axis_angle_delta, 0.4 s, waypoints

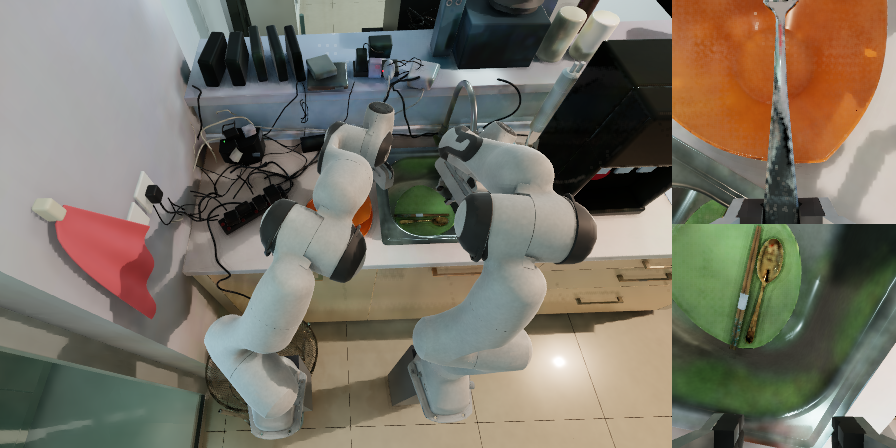R 493 -339 121, -10 41 -91, -97 -24 0, 45. L 588 -103 126, -7 7 -100, 89 45 -3, 15. Camera -143 48 1095, 50 -2 -87, -9 -100 -2

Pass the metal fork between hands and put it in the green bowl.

right position: -1.8 3.1 4.6; rotation: 0.07 -0.13 0.99 10.3; gripper: 4.5
left position: -6.8 1.8 3.8; rotation: 0.16 -0.03 -0.99 42.6; gripper: 0.0
